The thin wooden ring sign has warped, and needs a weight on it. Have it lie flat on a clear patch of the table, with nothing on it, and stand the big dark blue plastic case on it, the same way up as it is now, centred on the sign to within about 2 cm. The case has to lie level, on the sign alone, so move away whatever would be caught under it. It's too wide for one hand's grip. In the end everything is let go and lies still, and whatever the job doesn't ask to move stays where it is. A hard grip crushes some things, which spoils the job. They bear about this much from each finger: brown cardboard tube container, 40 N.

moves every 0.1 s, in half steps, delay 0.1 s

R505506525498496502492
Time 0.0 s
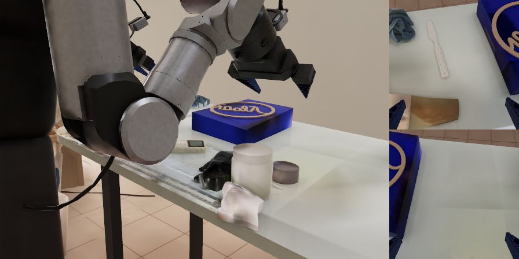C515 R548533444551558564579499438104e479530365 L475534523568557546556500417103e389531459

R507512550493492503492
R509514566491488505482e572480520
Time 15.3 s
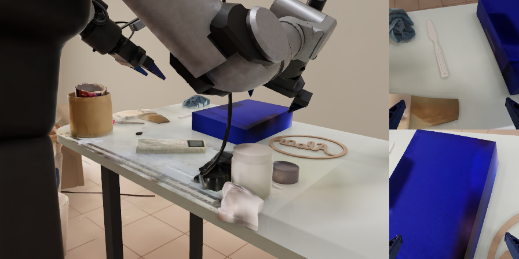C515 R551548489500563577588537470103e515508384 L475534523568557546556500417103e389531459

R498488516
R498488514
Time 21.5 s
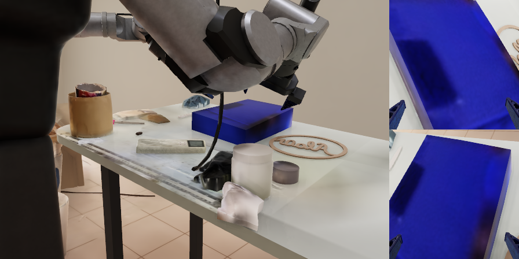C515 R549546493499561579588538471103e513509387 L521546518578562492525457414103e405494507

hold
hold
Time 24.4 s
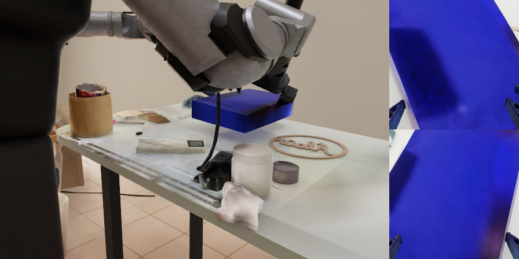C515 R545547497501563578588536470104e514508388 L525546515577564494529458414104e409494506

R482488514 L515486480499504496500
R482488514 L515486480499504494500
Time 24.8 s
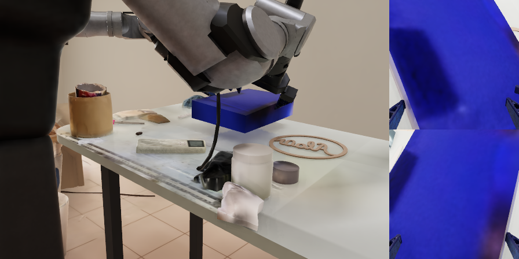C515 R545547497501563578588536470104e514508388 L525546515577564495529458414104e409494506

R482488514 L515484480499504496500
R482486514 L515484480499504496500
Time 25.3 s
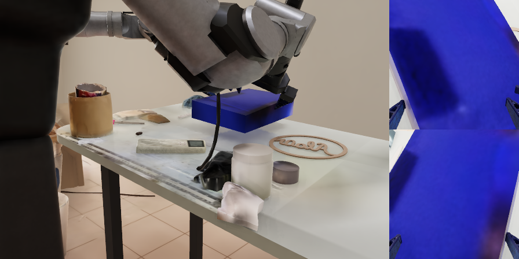C515 R545547497501563578588536470104e514508388 L525546515577564495529458414104e409494506

R512486475 L540484447499504496500
R526490459 L551484428497504493500
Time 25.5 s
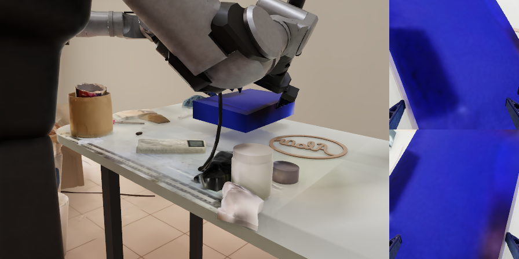C515 R547546495501563578589536470104e514508387 L527546513577564495529458414104e410494506

R529492456 L555484425499504494500
R519492466 L548484436499504496500
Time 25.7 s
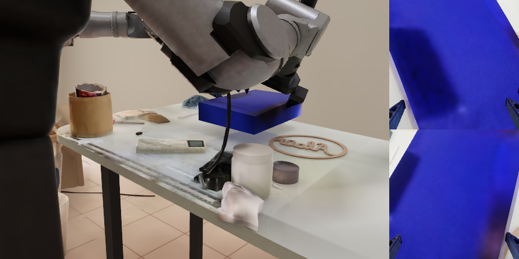C515 R551546490501563578589536470104e516508384 L531546508577564495529458414104e413495505

R519490464 L550482436499504496500
R522490459 L554484433
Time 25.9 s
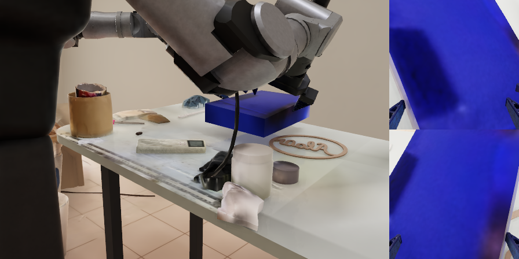C515 R554546486501563578589536470104e517507381 L535546504577564495529458414104e417495503

R526492461 L551484428497506495500
R523492463 L548484432499504496500
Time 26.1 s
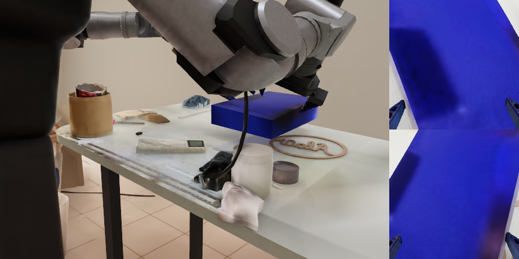C515 R559546481501563578589535470104e518507378 L539546499577564495529458414104e421495501

R524492457 L553484429
R524494459 L551482428499506496500
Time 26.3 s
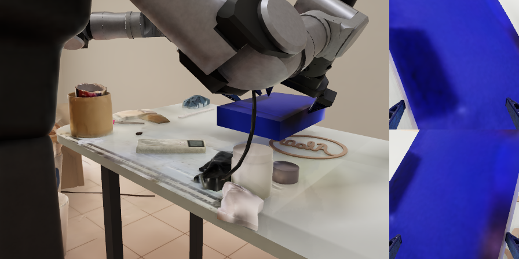C515 R562545476501563578589535470104e520506375 L543546494577564495529458414104e424496498

R522494461 L550484430497506495500
R524494457 L555484429499504496500
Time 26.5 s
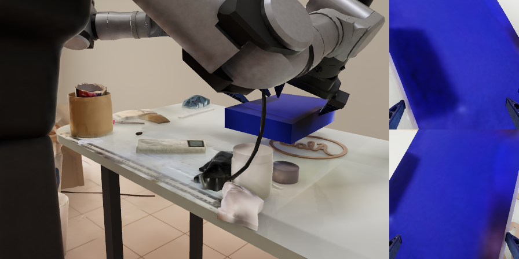C515 R566545471501563578589535470104e521505372 L547546489577564494529458414104e429495495

R524494461 L551482428499504496500
R521502469 L546488436499504496500
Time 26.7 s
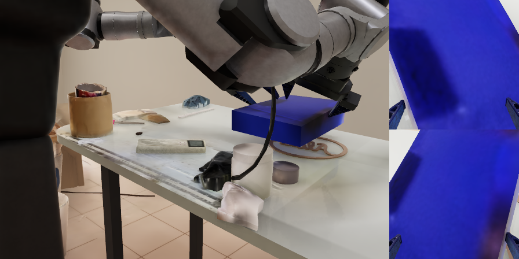C515 R571545465501563578589535470104e522504370 L551546484577564494529458414104e433495492

R514508472 L543496441499504496500
R514506474 L539496443497504493500
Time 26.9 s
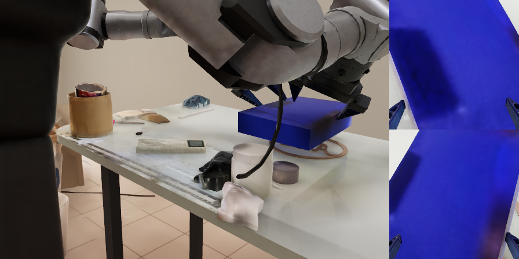C515 R574546461501563578589535470104e523503369 L555547480576564495529459414104e437495489

R501512490 L528502458497502493500
R492518501 L519508468499502496500
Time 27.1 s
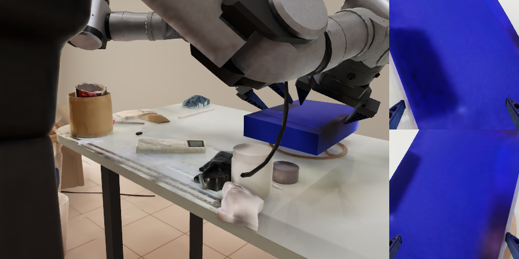C515 R576547458501563578589535470104e523502368 L557548476577564494529458414104e439495486

R489516508 L514508476
R488510510 L513502478499504496500e508492497
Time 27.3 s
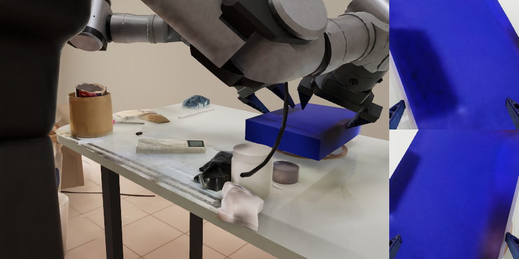C515 R577550457501563578589535470104e523502368 L558550476577564495529458414104e440495484

R486508510 L511500477497504495500e506492499
R486504514 L511496481499504494500
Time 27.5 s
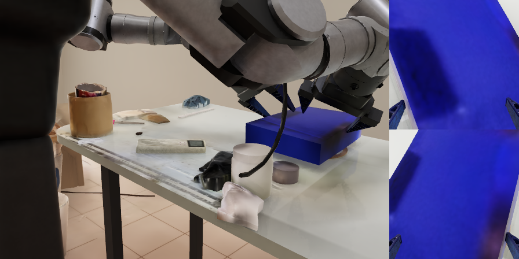C515 R577552457501563578588535470104e523502369 L558552475577564494529458414104e440495484

R486506514 L511496481499504494500
R484506514 L509500479499504496500
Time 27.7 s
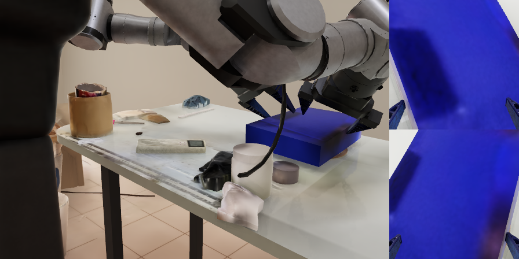C515 R577553457501563578589535470104e523503369 L558553475577564495529458414104e441495484

R486506514 L509500477
R486504512 L509498477497504495500
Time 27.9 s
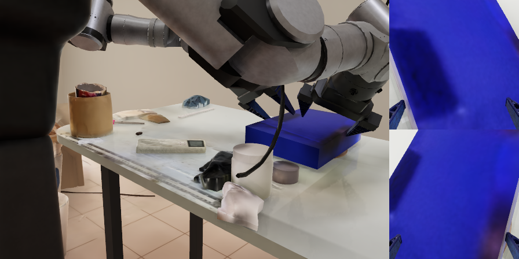C515 R577554457501563578588536470104e522503369 L558554476577563495528458414104e441495484

R486500512 L507498477
R484496514 L505498477e504492499
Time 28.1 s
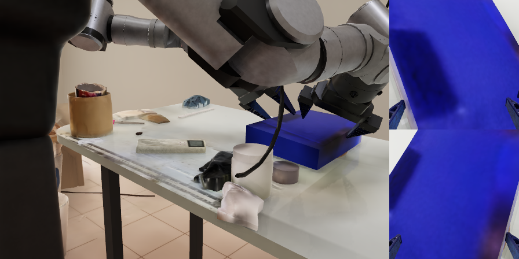C515 R577555457501563578588535470104e522503369 L559554476578563495528458413104e441495484

R484494514 L505496477e506492499
R484494516 L503498476
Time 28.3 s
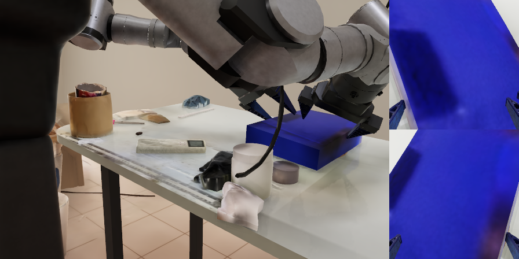C515 R577555456501563578588535470104e522503369 L559554476578562494528458414104e441495484

R484494516 L503498476
R484494514 L503496476
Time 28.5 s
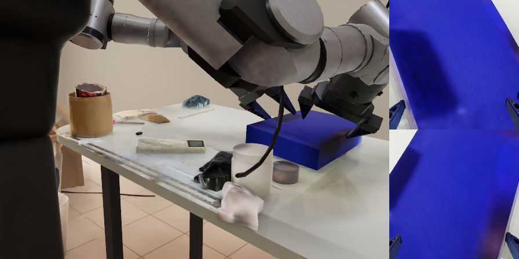C515 R577555456501563578588535470104e522503369 L559554476578562494528458414104e441494484

R484494514 L503496476
R484494516 L503498476
R484494516 L503498476
R482494514 L503496476
R482494514 L503496476
R484494514 L503496476
R484496514 L503496476
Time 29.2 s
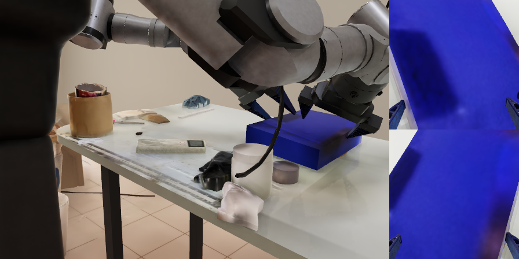C515 R577555456502563578588535470104e522503369 L559554476578562494528458414104e441494484

R484494514 L503496476
R493494505 L494498485
R503494496 L485498494
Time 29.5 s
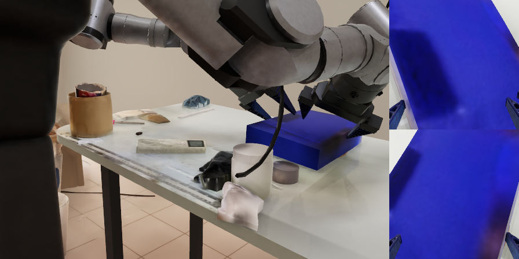C515 R577555456501563578589536470104e523503370 L559554476578562494527458414104e441494485

R514492486 L475494505
R526490475 L470492514
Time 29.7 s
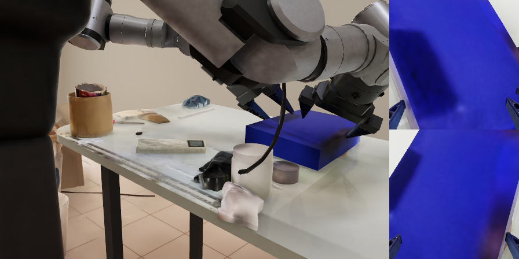C515 R578554456499562579589537472104e523502370 L557553475578562493526457414104e439495487

R517462468 L466466509
R503434466 L466438495
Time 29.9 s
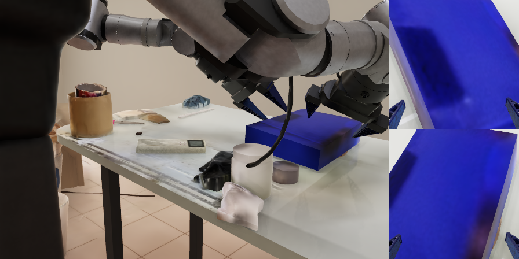C515 R580552453499562579588537472104e524500369 L554552477578562493527457414104e435495490

R495424453 L458422482
R488430440 L445426476
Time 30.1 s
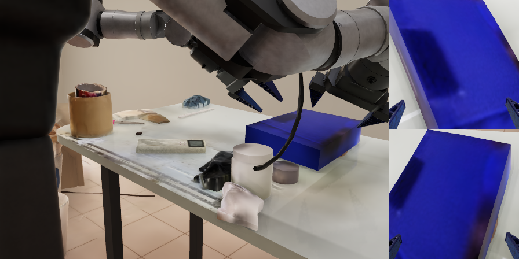C515 R580545450499561579588538472104e525499365 L550545477578562493527457414104e432494494

R488444442 L447442474
R489456450 L455454477
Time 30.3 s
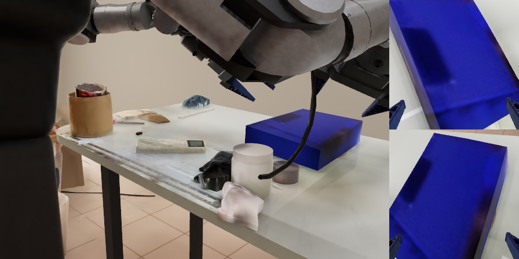C515 R579538444499561579588537472104e525499359 L544538475578562493527456414104e427492499

R492480473 L476478486
R497496490 L493492495
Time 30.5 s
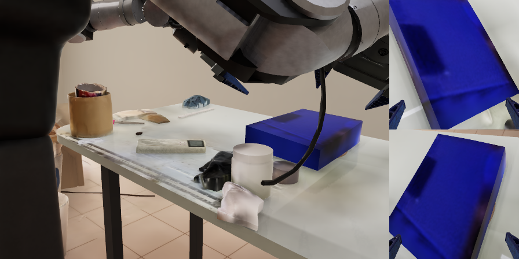C515 R578534440499561579589537472104e525498355 L541534473578562492526456414104e425491501

R498504498
R498504498
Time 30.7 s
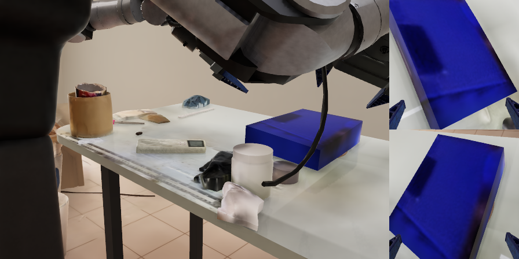C515 R578534440500561579589537472104e525498355 L540533473578562492526456414104e424491501

R498502498
hold
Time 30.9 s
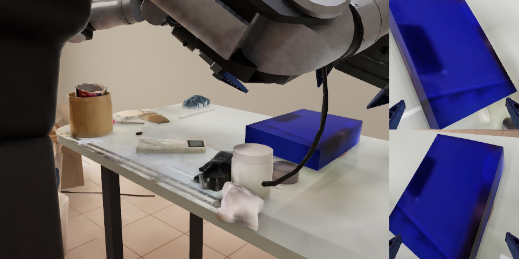C515 R578534439499561579589537472104e525498355 L540533473578562492526456414104e424491501

hold
hold
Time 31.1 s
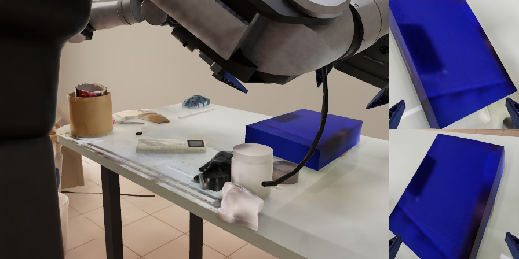C515 R578534439499561579589537472104e525498355 L540533473578562492526456414104e424491501

hold
hold
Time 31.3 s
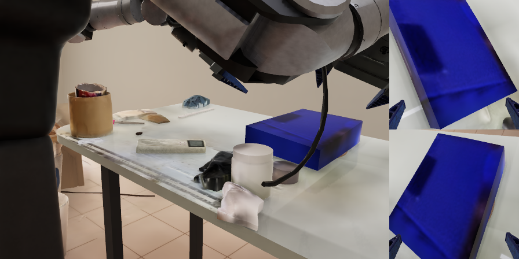C515 R578534439499562579589537472104e524498355 L540533473578562492526456414104e424491501

hold
hold
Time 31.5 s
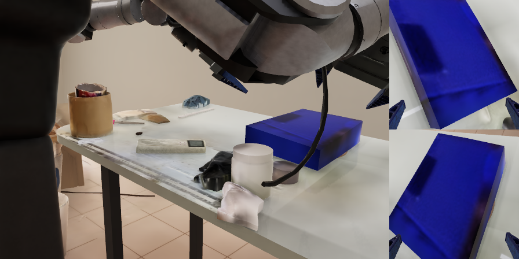C515 R578534439499562579589537472104e524498355 L540533473578562492526456414104e424491501

hold
hold
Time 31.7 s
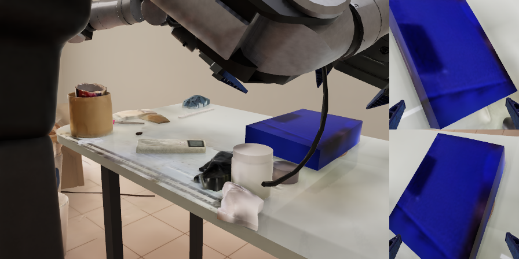C515 R578534439499562579589537472104e524498355 L540533473578562492526456414104e424491501

hold
hold
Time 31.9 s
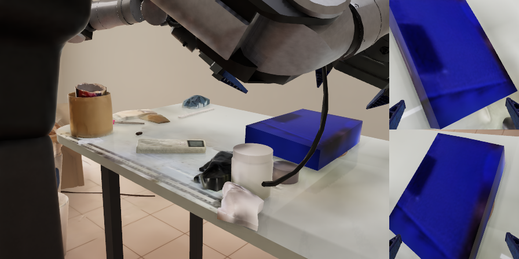C515 R578534439499562579589537472104e525498355 L540533473578562492526456414104e424491501

done
